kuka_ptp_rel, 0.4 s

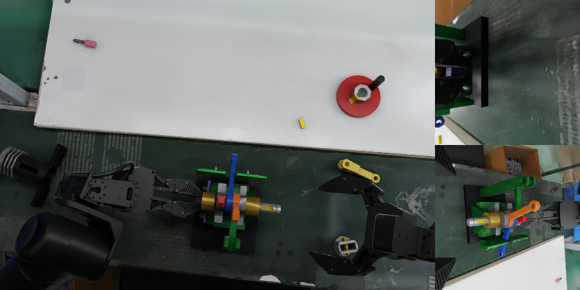R joints 47 -49 -29 -154 -16 36 67, 230 -155 114, 7 70 -71, 99 -10 0, 108. L joints 13 38 -18 -146 161 -46 74, 250 60 32, -1 -72 -69, 100 -3 1, 14. Camera 203 9 893, 18 2 -98, 9 -100 0

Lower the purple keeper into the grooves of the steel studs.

R: GRIP(107.8)
L: PTP_REL {A1 0.55, A2 -0.17, A3 -0.25, A4 1.41, A5 0.01, A6 1.64, A7 -0.95}
L: GRIP(0.0)
